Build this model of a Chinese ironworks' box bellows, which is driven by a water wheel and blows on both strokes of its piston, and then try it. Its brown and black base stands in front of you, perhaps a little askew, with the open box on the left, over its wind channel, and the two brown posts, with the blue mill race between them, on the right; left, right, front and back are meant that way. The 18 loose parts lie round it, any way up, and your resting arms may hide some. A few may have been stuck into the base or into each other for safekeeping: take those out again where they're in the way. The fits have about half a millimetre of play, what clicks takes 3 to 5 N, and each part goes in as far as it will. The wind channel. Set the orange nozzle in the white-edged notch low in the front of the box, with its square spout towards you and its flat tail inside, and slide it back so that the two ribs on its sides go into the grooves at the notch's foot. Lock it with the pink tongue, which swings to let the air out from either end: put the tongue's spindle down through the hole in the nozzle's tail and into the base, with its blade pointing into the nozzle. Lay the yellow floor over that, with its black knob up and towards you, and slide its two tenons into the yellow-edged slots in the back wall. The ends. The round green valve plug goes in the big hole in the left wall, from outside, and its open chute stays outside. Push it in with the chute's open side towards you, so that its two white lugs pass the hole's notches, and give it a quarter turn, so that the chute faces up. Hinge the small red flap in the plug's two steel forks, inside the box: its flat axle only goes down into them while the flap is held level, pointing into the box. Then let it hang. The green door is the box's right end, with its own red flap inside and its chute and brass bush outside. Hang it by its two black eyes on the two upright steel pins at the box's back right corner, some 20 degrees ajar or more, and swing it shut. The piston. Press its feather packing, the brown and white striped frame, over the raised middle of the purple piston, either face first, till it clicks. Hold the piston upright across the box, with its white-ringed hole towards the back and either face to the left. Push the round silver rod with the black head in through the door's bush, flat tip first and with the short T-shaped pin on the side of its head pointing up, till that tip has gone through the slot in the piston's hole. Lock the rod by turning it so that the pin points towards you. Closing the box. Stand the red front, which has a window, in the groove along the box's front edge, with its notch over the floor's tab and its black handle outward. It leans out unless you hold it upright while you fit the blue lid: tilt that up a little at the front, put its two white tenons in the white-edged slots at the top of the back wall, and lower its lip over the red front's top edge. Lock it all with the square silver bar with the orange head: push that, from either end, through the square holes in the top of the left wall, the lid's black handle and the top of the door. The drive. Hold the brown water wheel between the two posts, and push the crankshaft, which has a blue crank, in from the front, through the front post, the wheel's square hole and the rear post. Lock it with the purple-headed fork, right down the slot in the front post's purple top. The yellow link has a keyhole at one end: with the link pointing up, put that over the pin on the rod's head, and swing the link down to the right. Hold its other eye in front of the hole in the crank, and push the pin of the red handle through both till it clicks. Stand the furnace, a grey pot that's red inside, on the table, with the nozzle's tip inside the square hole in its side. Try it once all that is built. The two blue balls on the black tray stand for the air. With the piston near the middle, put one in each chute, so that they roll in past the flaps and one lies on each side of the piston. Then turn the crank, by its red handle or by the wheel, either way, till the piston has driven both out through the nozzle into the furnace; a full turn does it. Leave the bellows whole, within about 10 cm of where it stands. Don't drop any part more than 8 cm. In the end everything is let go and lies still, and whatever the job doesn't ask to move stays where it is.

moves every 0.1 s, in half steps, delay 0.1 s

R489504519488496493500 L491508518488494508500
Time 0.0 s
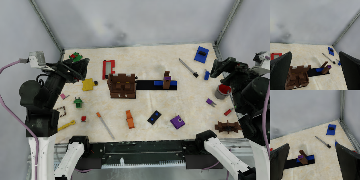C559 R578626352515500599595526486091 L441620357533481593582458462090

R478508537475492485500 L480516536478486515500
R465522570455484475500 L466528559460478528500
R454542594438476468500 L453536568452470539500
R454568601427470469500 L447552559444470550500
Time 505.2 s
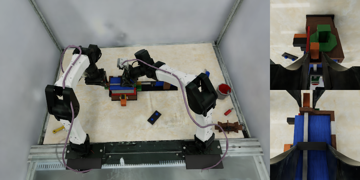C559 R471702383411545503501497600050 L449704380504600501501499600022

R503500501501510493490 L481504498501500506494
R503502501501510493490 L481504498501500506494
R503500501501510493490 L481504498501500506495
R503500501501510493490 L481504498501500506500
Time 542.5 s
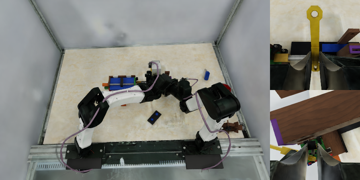C559 R521716390445529578499594465017 L515703390501538593600499499013

L504504507
L504502507
L503500505
L504500505
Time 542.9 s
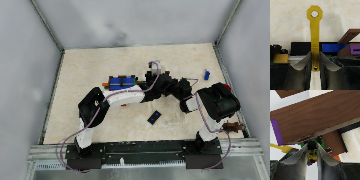C559 R521716390445529578499594465017 L515704390501538592600499499013

L504500503
L504500503
L504498503
L504498503
hold
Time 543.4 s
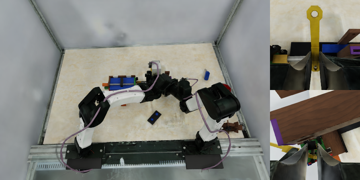C559 R521716390445529578499594465017 L516704391501538593600499499013

L501496502
L501494502
L501492502
L501494502
L501494502
L501494502
L501494502
R500500500497500499490 L501494502
R500500500493500499490 L501494502
R500500500491500500490 L501496502
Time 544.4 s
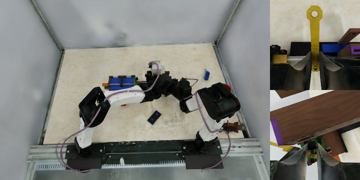C559 R521716390445529578499593465017 L516704391501538592600499499013

R500500500487500500490 L501496502
R502500499484500499490 L503496501
R502498499482500500490 L503498501
R502500499482500500490
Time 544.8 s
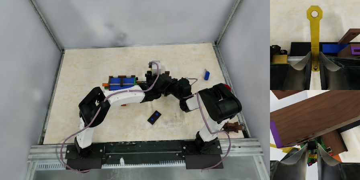C559 R521716390445533577500592460017 L516704391501538592600499499013

R502500499482500500490 L503500501
R502500499485500501490
R502500499485500501490 L503500501
R502500499485500501490 L503502501
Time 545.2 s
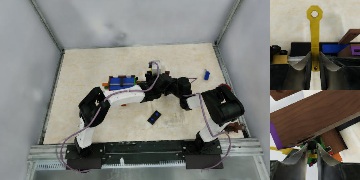C559 R521716390445538575500589455017 L515704391501538592600499499013

R502500499487500500490
R501500497489500501490
R502498499492500502490
R502498499494500501490
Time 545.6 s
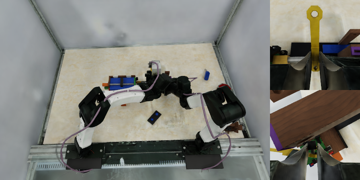C559 R521716390445541573500587452017 L515704391501538592600499499013

hold
hold
hold
hold
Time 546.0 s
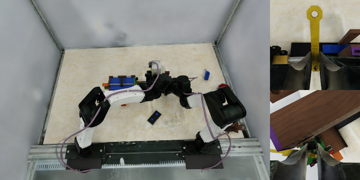C559 R521716390446543572500586449017 L515704391501538593600499499013

hold
hold
L502500499504500498490
L502500499508500498490
L501500497513500498490
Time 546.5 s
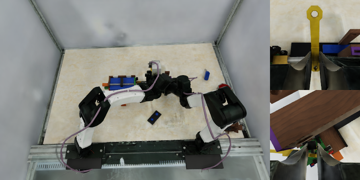C559 R521716390446543572500586449017 L516704391501538593600500499013

L501498497517498498490
L498496496518498500490
L498496496518498500490
L498496496518500500490
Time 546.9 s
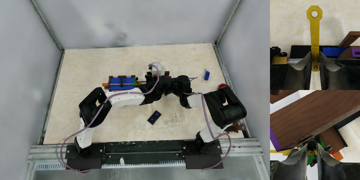C559 R521716390446543572500586449017 L515705391500530595600499500013

L498496496516500501490
L498496496513500500490
L498496496512500501490
L499498498509500500490
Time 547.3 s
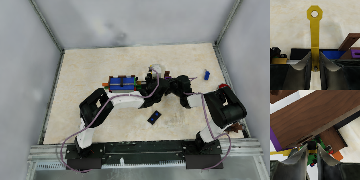C559 R521716390446543572500586449017 L515704391501523597600499500013

L498498501507500501490
hold
L500500500
hold
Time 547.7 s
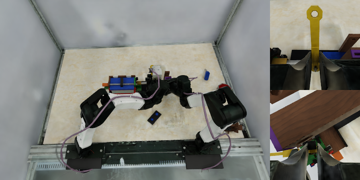C559 R521716390446543572500586449017 L516704391500520598600500500013

hold
hold
hold
hold
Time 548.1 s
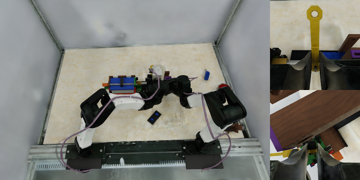C559 R521716390446543572500586449017 L516704391500519598600500500013

hold
R499498498501500502514
R499498498501500502511
R499498498501500502510
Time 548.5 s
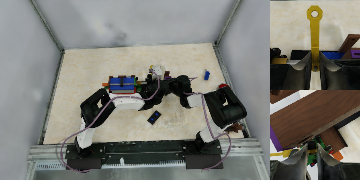C559 R520715390444541572499587450027 L516704391500519598600499500013

R504510498
R502512499
R502512499
R502512499
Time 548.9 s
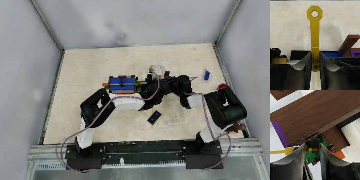C559 R520715390444541573499587450027 L516704391500519598600499500013

R502512499
R512504488
R520498477
R526490467
R532482464
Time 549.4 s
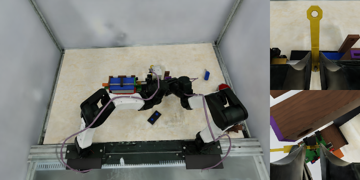C559 R522714387445540573498587451027 L516704391500519598600499500013

R531486463
R529498459493498495500
R528506457489498492500
R528510457489498492500
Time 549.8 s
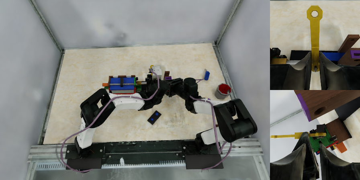C559 R527707383445537575496588453027 L516704391500519598600499500013

R534504456487498491500
R541498456487500491500
R554506460478508486500
R561520461469516482500
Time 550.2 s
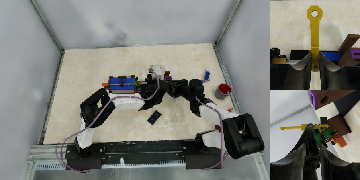C559 R533701378447536577495589455027 L516704391501520598600499500013

R583554464451530473500 L504500500500506513490
R602572468439544465500 L508500498500512527490
R621584465431556458500 L514500497501518539490
R634594455425562452500 L519500497502522550490
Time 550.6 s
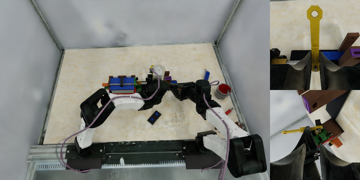C559 R544704375463554576494580440027 L516704391504521598600505495013

R640598431423562447526 L521500497505524555490
R647594415422564445526 L522502496509524560490
R652578392424562439519 L523504493513522563490
R654562378424558435500 L521508492515520566490
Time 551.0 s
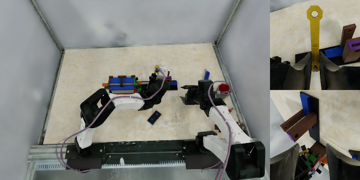C559 R562715368497579561490560421053 L519704391513522597595526482013

R655540362425554430500 L520512490519518566490
R656524350424550426500 L518512491523516565490
R654502338421544421500 L517514489524514564490
R653482330419540417500 L514514488526514563490
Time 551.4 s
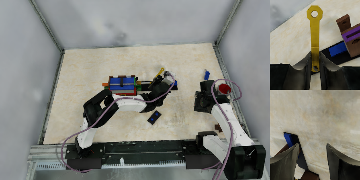C559 R580719354532589534484540410053 L522706389518519596581552474013

R640464336423530420500 L513514489527512560490
R630450343426524422500 L511516490529510559490
R607446368436516433500 L509518491529508559490
R588446388443510443500 L509518491529508559490
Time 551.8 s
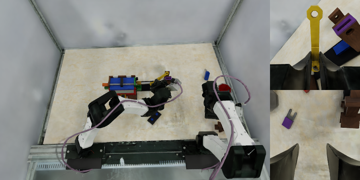C559 R597715336562578504480521404053 L525708388523513596560576475013

R572448407450506453500 L508518489529506559490
R566448416455504458500 L506518490529506559490
R562456427457502463500 L506520490527504560490
R560462435461500466500 L505522491525502561490
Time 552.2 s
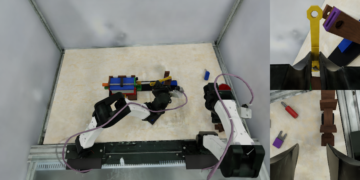C559 R603712330571570494478514403053 L526710387525509596540590481013

R555474444464498471500 L504522494522502563490
R548484452469496477500 L502522495520500564490
R542492459471494481500 L500524496518500565490
R536496465474492484500 L498524496519498566490
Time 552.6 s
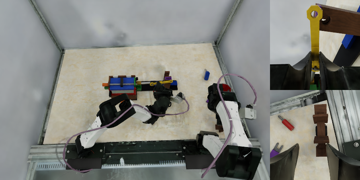C559 R609711326575566489477511403053 L527713386526508596514598488013

R530494470475492485500 L496522497517496556490
R525492470476494487500 L496516497513496545490
R521490470476496487500 L495512498511494532490
R516490470474496488500 L495510498509494527490
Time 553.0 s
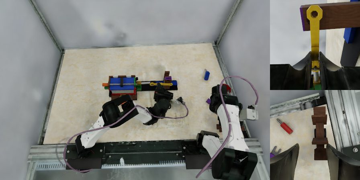C559 R611711326576565490479510403053 L527716386526509596493599493013

R514490469474498488500 L495508498508494521490
R513490467476498487500 L495506498508494516490
R513490467477498489500 L495506498507494514490
R512490470480498490500 L495506498506494513490
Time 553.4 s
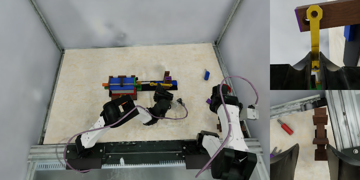C559 R612711326577563490480509403053 L527716386526510596486599494013

R509494473480500492500 L495504498507494510490
R506496479484500494500 L495504498506494508490
R504498485490500498500 L496504497505494506490
R501500493 L497502499504496503490
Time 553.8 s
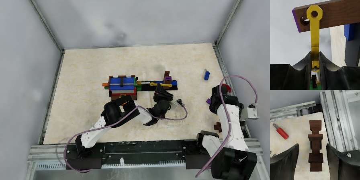C559 R613710323579559486481502402053 L527717386526508596483598496013

hold
hold
hold
hold
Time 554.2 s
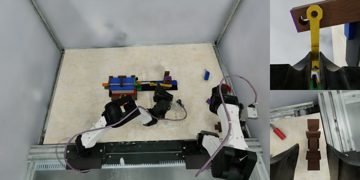C559 R613710322579559485481501402053 L527717386525508597481598497013

hold
hold
hold
R497500504
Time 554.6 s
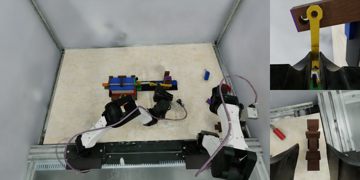C559 R613710322579559485481501402053 L527717386524507597482598497013

L500500500499498498514
L500502500
L500504500498498501509
L500508500
L497512499499502503507
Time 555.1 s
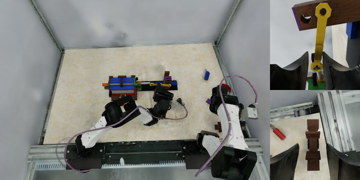C559 R613710322579559485481501402053 L526716386522507597484599497023

L496512500499504503509
L495516498497504504517
L492516497497504504511
L491518495497504504518
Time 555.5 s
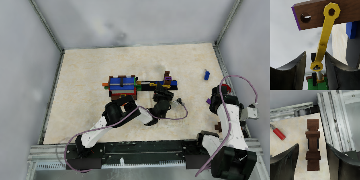C559 R613710322579559485481501402053 L526716386522507597484599497041

L488520497498504505511
L487520495500504504516
L488520497499504503509
L488518497499504503511
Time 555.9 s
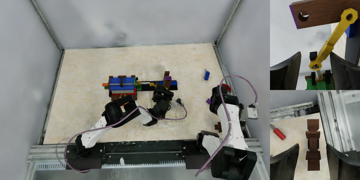C559 R613710322579559485480501402053 L525717386522506597484599497061

L488518499498504505506
L488518499498504505505
L491518500498504505500
L491516500498504505500
